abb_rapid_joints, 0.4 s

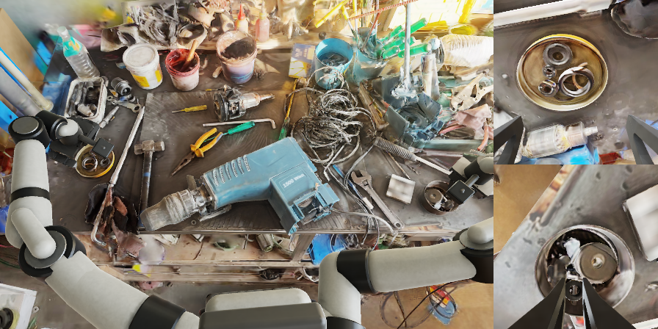R joints 14 126 -4 -67 58 -86 -99, 277 -550 56, -14 21 -97, 82 57 0, 14. L joints -85 55 -71 -49 -9 -38 -78, 488 449 91, 7 16 -99, -90 43 1, 89. Camera -14 14 906, 45 -2 -89, -9 -100 -2
T_ROB_R: MoveAbsJ [13.8,125.8,-4.5,-67.0,58.1,-86.3,-98.7], vmax, fine, tool0;
T_ROB_R: g_MoveTo 14.1;
T_ROB_L: MoveAbsJ [-84.7,54.6,-70.7,-49.4,-9.3,-38.0,-77.6], vmax, fine, tool0;
T_ROB_L: g_MoveTo 88.9;

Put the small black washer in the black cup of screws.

T_ROB_R: MoveAbsJ [17.9,127.4,-3.3,-65.4,57.1,-88.5,-94.5], vmax, fine, tool0;
T_ROB_R: g_MoveTo 0.0;
T_ROB_L: g_MoveTo 90.0;
